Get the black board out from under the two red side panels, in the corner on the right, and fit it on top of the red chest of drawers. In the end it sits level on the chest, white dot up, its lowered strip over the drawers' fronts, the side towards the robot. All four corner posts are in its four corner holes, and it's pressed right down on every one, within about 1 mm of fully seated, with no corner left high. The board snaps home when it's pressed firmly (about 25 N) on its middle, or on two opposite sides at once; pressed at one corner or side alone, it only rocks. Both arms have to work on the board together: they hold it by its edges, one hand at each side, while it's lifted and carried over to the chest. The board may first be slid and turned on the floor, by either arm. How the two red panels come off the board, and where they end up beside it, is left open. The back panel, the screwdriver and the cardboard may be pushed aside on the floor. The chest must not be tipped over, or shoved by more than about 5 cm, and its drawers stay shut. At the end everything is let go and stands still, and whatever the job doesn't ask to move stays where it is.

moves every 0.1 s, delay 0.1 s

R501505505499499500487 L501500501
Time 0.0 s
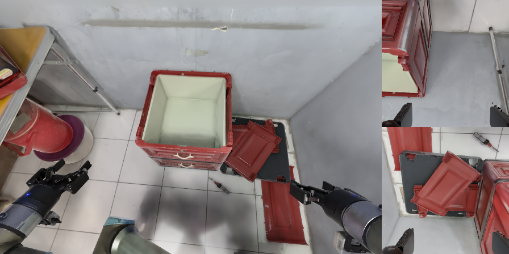C566 R584635262505588547400501509087 L402634282510554584401503510088

R501511510499497500487 L502499502499500500500
R503525523498494500487 L505499504497501501500
R504534531497492500500 L506499505495501501500
R506546542495490500500 L509499507493502501500
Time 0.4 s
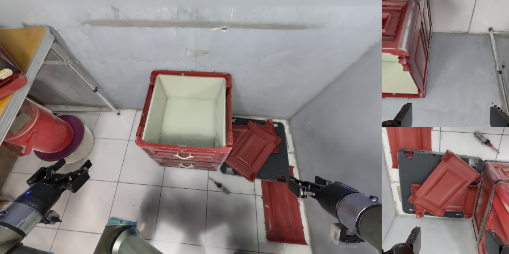C566 R585643269502589545400501502074 L404634283510556582401502511088

R506550547495489500500 L510498507493502501500
R507555551495488500500 L511496508493502501500
R507554551495488500500 L510496508493501501500
R507555550494487500500 L510496509492501501500
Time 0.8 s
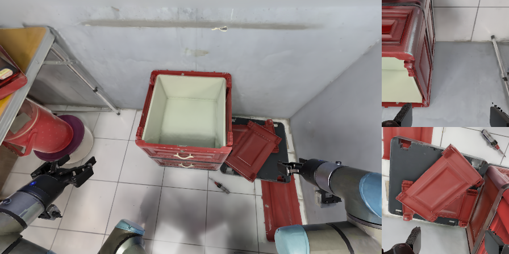C566 R587662287496592539401500488074 L407633286511564576401502513088

R507554551494487500500 L510496509493502502500
R507554551495487499500 L511496509493502502500
R508554551495488499500 L511496509493502502500
R507554551495488498500 L511496509493502502500
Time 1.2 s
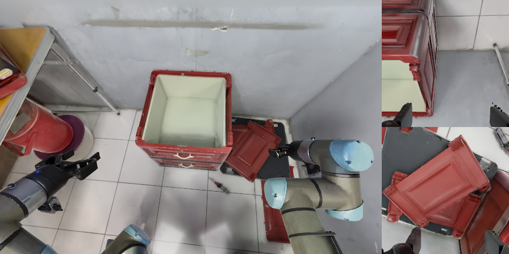C566 R590681305491595531404500472074 L411632289511571570401501515088

R508554551495488499500 L510496509493502502500
R507554551495487498500 L510496508493502501500
R508554551495487498500 L510496509492502501500
R507554551495487498500 L510497508493502501500
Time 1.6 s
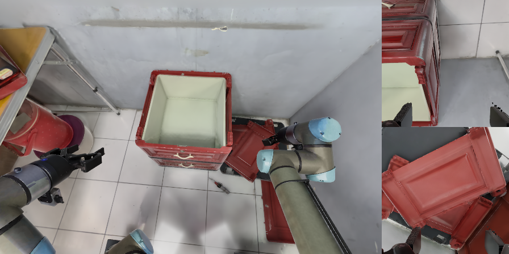C566 R592701324488597523410500457074 L415631292512577563402501517088

R507554551495488498500 L511497509493502502500
R507554551495488498500 L511496508493501502500
R507555551495488497500 L511496509492501502500
R507555550496488496500 L510496508493501501500
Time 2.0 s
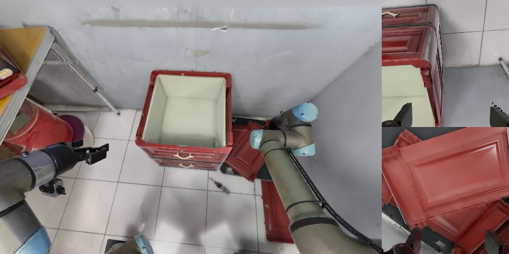C566 R595720343488598515418499443074 L419629295511583555402500519088

R506555550496488496500 L510496508493502501500
R505555550495487496500 L511496508493502501500
R505556551495487496500 L511496509492502502500
R504550545496489495500 L510497508493502502500
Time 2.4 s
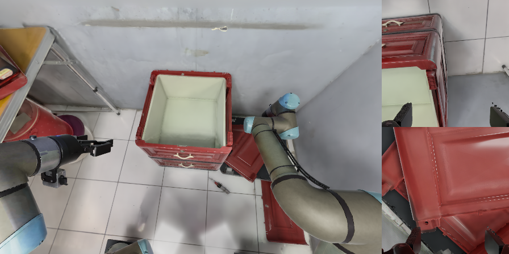C566 R597740361491599508428499431074 L423628298510588547402500521088

R503544540497490496500 L508497507494502502500
R501531528497493497500 L506498504496501501500
R501523520498495498500 L504498503
R500511508 L502499501
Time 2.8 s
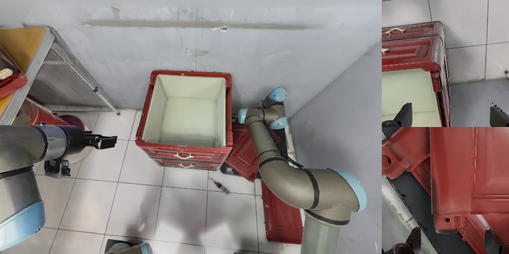C566 R598753373495600504435500424074 L425628300510591541403500523088

R500506504
hold
hold
hold
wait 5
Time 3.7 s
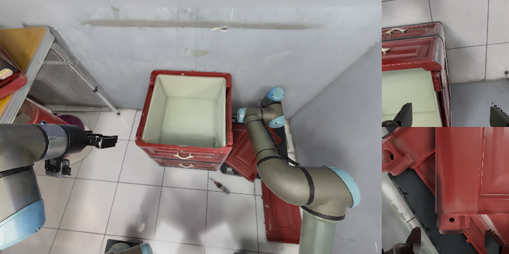C566 R598754374495600504435500424074 L426627300510591541403500523088

R499504500
R499509500
R498518500
R498525500
R498532500
R498534501
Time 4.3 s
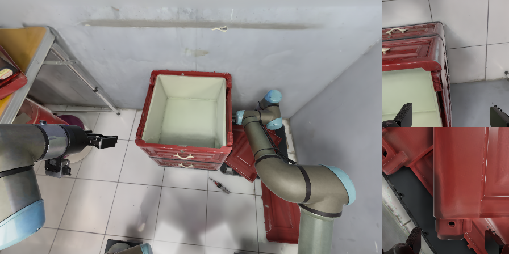C566 R598762374495600504435500424074 L426627300510591541403500523088

R499529501
R499523501
R500515500
R500511500
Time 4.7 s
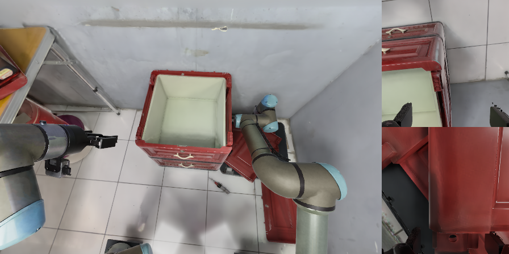C566 R597772374495600504435500424074 L426627300510591541403500523088

R500505500500500500460
R500502500500500500460
R500499501500500500460
R500500500500500500460
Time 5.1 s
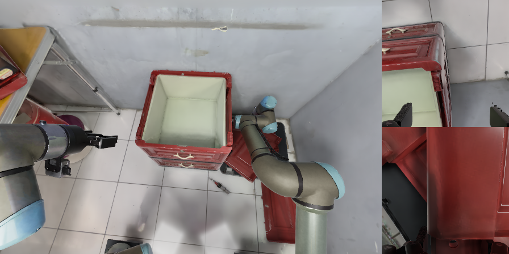C566 R597773374495600504435500424042 L426627300510591541403500523088

R500500500500500500460
R500500500500500500466
R500500500500500500469
R500500500500500500469
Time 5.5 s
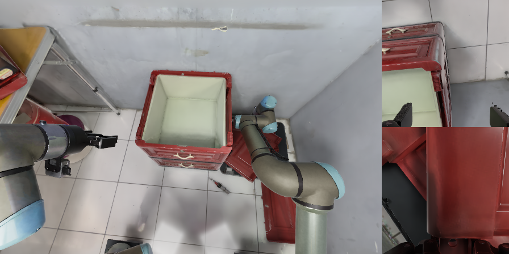C566 R597773374495600504435500424031 L426627300510591541403500523088

R502495500500500500469
R504490500
R508477499
R512465500
R515455499
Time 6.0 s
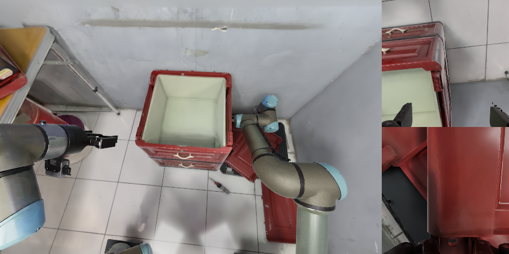C566 R599767374495600503435500424031 L426627300510591541403500523088

R517451498
R516455488
R515461478
R509476459500502500490
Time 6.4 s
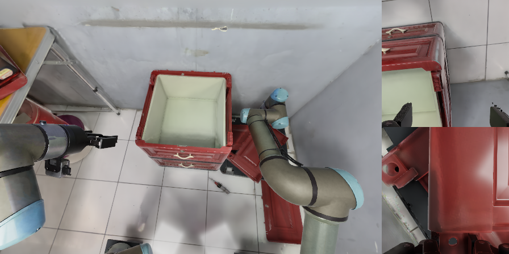C566 R604753369495600503435499424031 L426627300510591541403500523088

R505484449500504500490
R497494437499507500490
R493497434500508500490
R486500432500511499490
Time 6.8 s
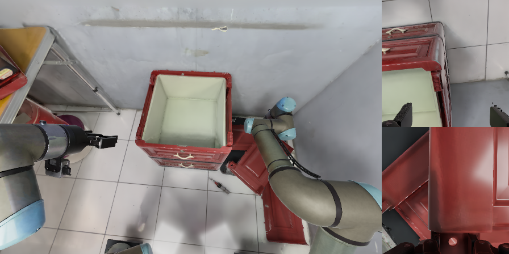C566 R604750348496600502430498428031 L426627300510591541403500523088

R481500433500512499490
R475500435500514499490
R472500436500515500490
R466501439500516500490
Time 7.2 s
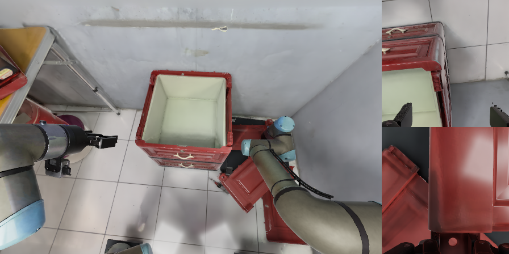C566 R596751324497600503419499441031 L426627300510591541403500523088

R464502441500517500490
R458503445500517499490
R455503447501517499490
R449503452501517500490
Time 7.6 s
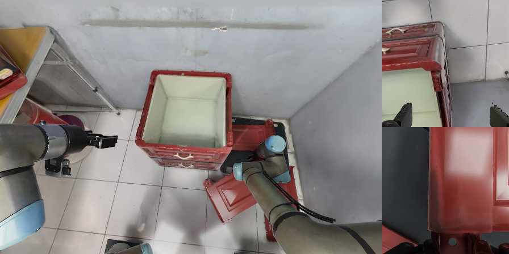C566 R581752302498600503409500460031 L426627300510591541403500523088

R447504455502517501490
R442505461502516501490
R440506463502515500490
R437506469502514500490
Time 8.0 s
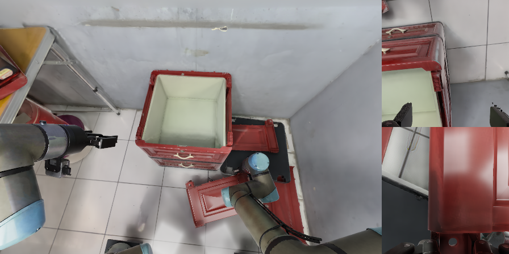C566 R560755287499600505402500479031 L426627300510591541403500523088

R436506472502513500490
R433506478503511501490
R432507480503510500490
R431507484503510500490
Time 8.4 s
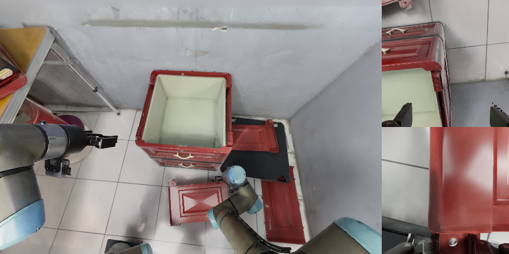C566 R536757278499600508400500494031 L426627300510591541403500523088

R431508486503509500490
R431509490503508501490
R432510492503507500490
R443515495502506500490
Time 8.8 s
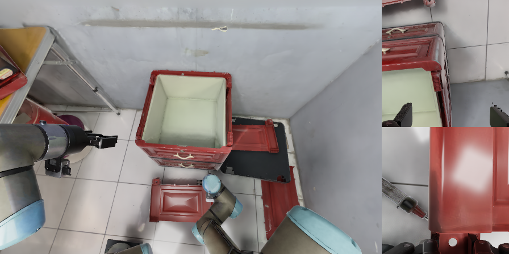C566 R511761274501599511400500505031 L426627300510591541403500523088

R453520496502505500490
R472529498501503500490
R482534499
R494537500
